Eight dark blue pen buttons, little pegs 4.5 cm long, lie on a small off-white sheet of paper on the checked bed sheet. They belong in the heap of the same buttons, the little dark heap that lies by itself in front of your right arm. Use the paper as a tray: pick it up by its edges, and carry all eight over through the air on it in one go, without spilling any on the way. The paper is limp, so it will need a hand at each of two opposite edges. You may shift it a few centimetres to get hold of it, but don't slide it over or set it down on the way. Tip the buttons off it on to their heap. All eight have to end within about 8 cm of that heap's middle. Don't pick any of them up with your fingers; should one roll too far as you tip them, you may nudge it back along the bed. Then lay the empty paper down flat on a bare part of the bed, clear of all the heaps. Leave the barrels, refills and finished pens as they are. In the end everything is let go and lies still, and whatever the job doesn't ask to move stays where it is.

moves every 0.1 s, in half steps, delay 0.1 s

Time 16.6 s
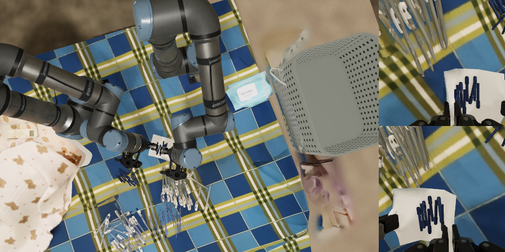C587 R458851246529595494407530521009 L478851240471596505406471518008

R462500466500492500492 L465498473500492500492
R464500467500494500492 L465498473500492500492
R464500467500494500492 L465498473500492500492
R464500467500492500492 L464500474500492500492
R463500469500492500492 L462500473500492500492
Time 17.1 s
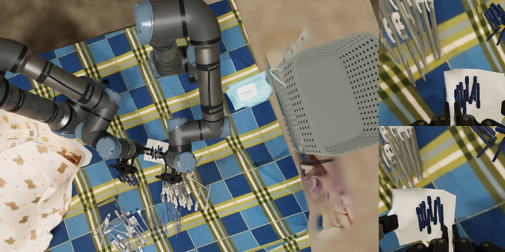C587 R453851242529595495406530518009 L473851236471596504405471514008

R463500469500492500492 L464500474500492500492
R463500469500492500492 L464500474500492500492
R463500469500492500492 L465498473499494502492
R464500467500492500492 L465498473499494502492
R464500467500492500492 L465498473500494500492
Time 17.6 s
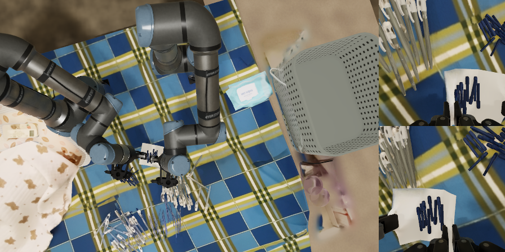C587 R447851237530595496406530514009 L468851232471596503405471510008

R462500466502492501492 L465500473500492500492
R461500468502492501492 L464500474500492500492
R461500468502492501492 L464500474500492500492
R463500469500492500492 L464500474500492500492
R463502469500492500492 L462498473500492500492
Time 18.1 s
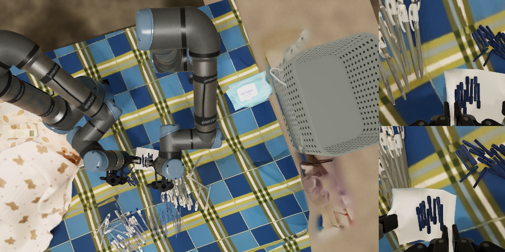C587 R441851232530596498405530510009 L462851228470596502405470506008

R464502467500492500492 L463498472500492500492
R462502466500492500492 L463498472500492500492
R464500467500492500492 L465500473500492500492
R463500469500492500492 L464500474500492500492
R463500469500492500492 L464500474500492500492
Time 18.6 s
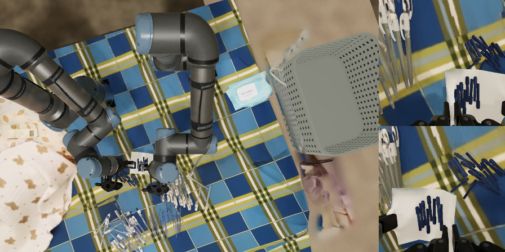C587 R436851227530595499405530506009 L457851224470596500404470502008

R463502469504494500492 L464500474503494499492
R463502469507496500492 L463502472505496499492
R463504469513496501492 L463504472512496500492
R462506471516498500492 L462508473516498500492
R462508471521498500492 L462508473519498499492
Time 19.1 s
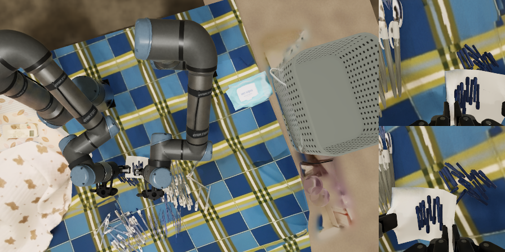C587 R430851222530595502405529504009 L452851220471596501404471498008

R462508471522500499492 L462510473521500500492
R462508471523500500492 L462510473522500499492
R463508472523500500492 L462510473522500499492
R471506478519500499492 L472508481517500498492
R473506479516500500492 L472506481516500500492
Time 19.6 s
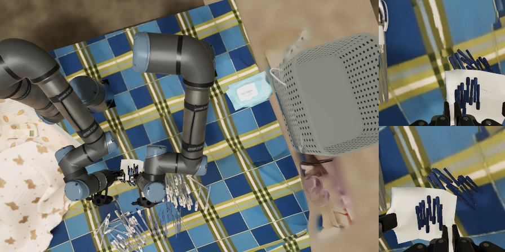C587 R425852218529595513404529507009 L446853215471595511404471495008

R474506480516500500492 L473506482516500500492
R475506483514500499492 L477506484515500502492
R477504484522500499492 L477506484521500500492
R477504484528500500492 L478506487528500500492
R484502488523500500492 L483504490523500500492
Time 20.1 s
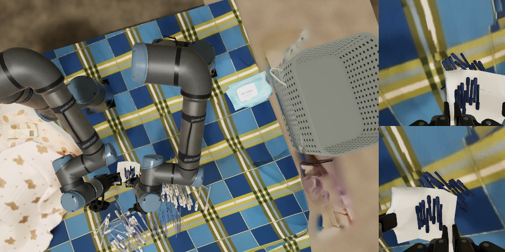C587 R421853215530593521404528509009 L443854213471594519404471492008

R488500493533500499492 L489502496533500499492
R492498498542500499492 L493502500542500499492
R496498500552500498492 L495500504552500498492
R498496503560500500492 L499500506558500499492
R498494503563500500492 L499498506563500500492
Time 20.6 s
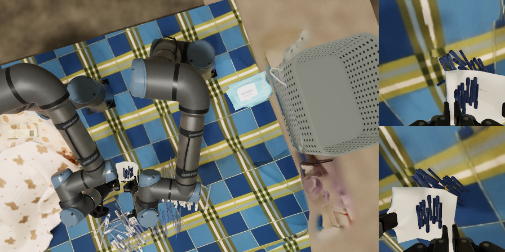C587 R419853214530587539405526514009 L441854212471588537404474487008

R498494503566500499492 L500498507564500501492
R499494502564500498492 L500498507563500500492
R499494502564500498492 L501498505558500499492
R499494502555500497492 L501498505547498500492
R500494500548500498492 L501496503538498499492
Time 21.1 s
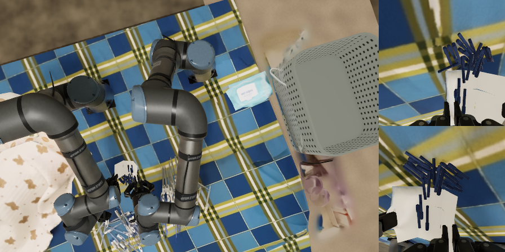C587 R419853215530570565405520522009 L441854213471572563404479480008

R500494500531502499492 L501496503529500498492
R500496500515502502492 L501494503525500501492
R499492502503502502492 L500490504520502502492
R499488502496502502492 L500486504517502503492
R500476507497502501492 L499476509509502501492
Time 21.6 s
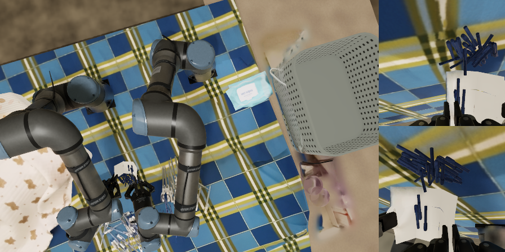C587 R419852215530560574405517525009 L441854213471562573404483477008

R500464512500500500492 L500466512503500499492
R499462513 L500464512
R501462514504500500492 L500462512
R499472509 L500470512
R501480505 L499478509
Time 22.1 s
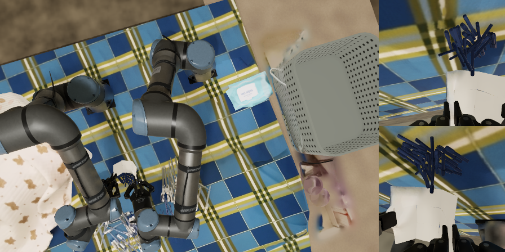C587 R419847216530560574405517525009 L441850214471560575404483476008

R501488503 L500486507
R501494503 L500490504
R500496500 L501494503
L501496503
L501496503
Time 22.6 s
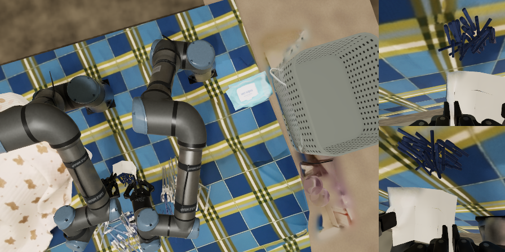C587 R419846217530559575405516525009 L441848215471560575404484476008

hold
hold
hold
hold
hold
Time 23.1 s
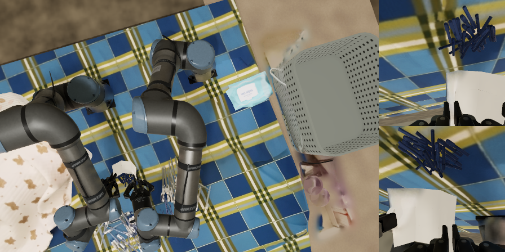C587 R419845217530559575405516525009 L441847215471560575404484476008

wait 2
R501504505493500500492 L501504505491500499492
R502508513484498500492 L504508509484500500492
R506514522472498500492 L508512518470500499492
R508518530464498502492 L511514525462502498492
R508522535457498503492 L512518530454502499492
R508524537452498502492 L513518533453502498492
R509524540450498503492 L514520536450502498492
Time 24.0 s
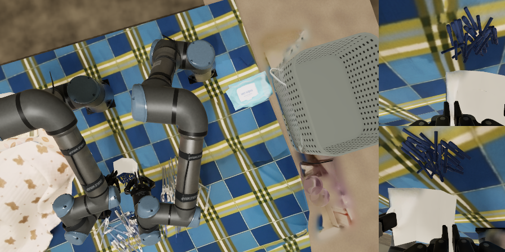C587 R420847219529570565404520522009 L442849218472571565404481479008

R509524540450498503492 L514520536450502498492
R509524540449500505492 L514518536450502498492
R509524540449500505492 L514518536448502497492
R509524540449500505492 L514518536448502497492
R509526540450500503492 L515518537448500497492
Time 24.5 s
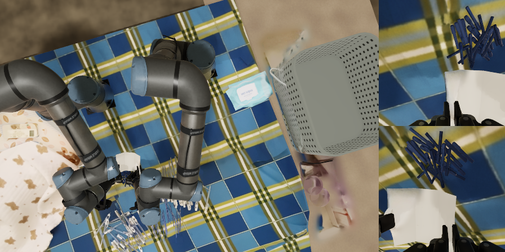C587 R421851225527585545404523515009 L444852223473585545404477486008

R510526538448500502492 L515518537448500497492
R508524537448498502492 L515518537450500498492
R508524537448498502492 L515518537450502498492
R508524537448500502492 L515518534450502498492
R507524539452500502492 L515518534453502498492
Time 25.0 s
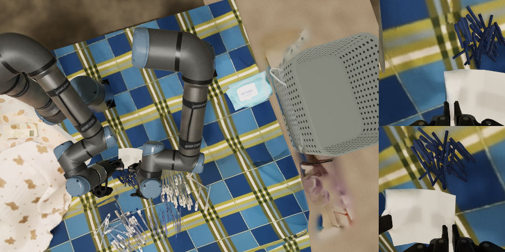C587 R423854230526594523403525509009 L446855228474594523403476492008

R507524539457500503492 L514518536457502498492
R507524539470500503492 L515518537469500498492
R507524539481500505492 L514520539479500497492
R509524540490500506492 L514520539489500496492
R509524540494500506492 L514522539493500496492
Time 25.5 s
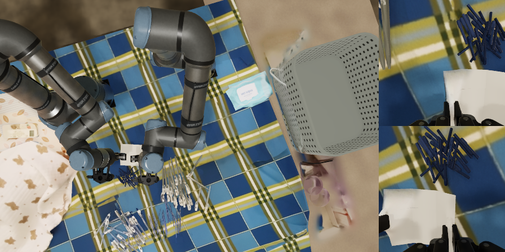C587 R424857236525597502403525503009 L448857234476597503403476498008

R508524542 L514522539
R506526541 L514522539499500495492
R506526541500500504492 L517522538
R506526541 L517522538
R506526541501500505492 L517522538500500496492
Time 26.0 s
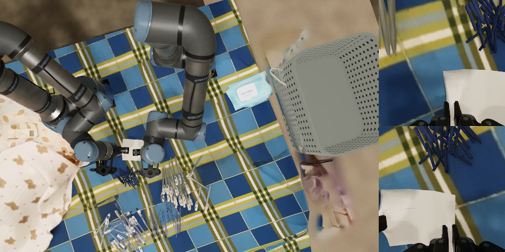C587 R426861242522597499403522503009 L451861240478598500402478499008

R506524541501500505492 L515522537
R505520531 L513516529500500496492
R503518530 L512516528
R502518529500500504492 L511516525500500496492
R501516526 L509514524
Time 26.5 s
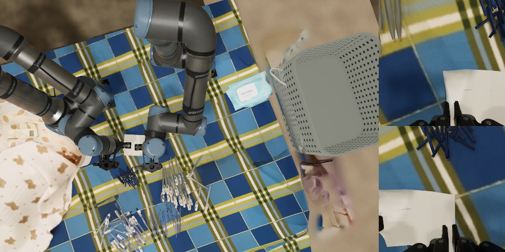C587 R427863247520598500402520503009 L453864245480598500402480499008

R503516527 L509514524
R504516525500500504492 L510514522499500497492
R502516524 L508512521
R502514520 L508510518
R501514519 L507510516499500497492
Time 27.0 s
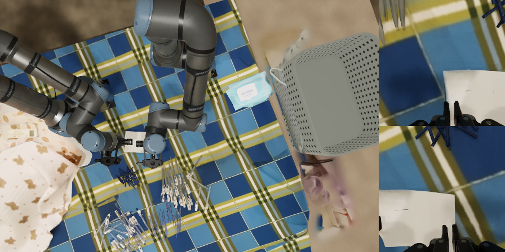C587 R427865251519598499402519503009 L454866249482598500402482499008

R500516516501500503492 L508512514
R500516516 L506512513
R501516514500500504492 L506512513
R500514512 L506510510499500497492
R499512509 L505510507
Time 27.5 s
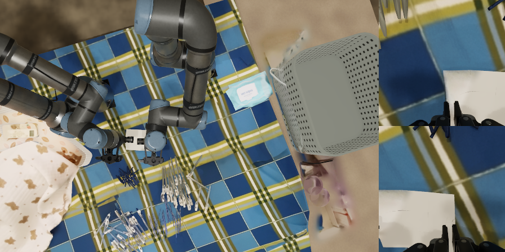C587 R428867254518598499402518502009 L455868252483598500402483499008

R498512508 L503510506
R498512508 L502510504
R499512506 L502512504
R499512506 L502512504
R500512504501500503492 L502512504
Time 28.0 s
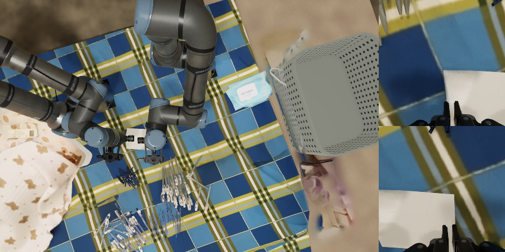C587 R428869255517599499401517502009 L456869252483599500401483499008

R498512503 L502510504
R498512503 L502510504501500498492
R498510503 L502508501
R498510503 L502508501
R498510503 L502508501
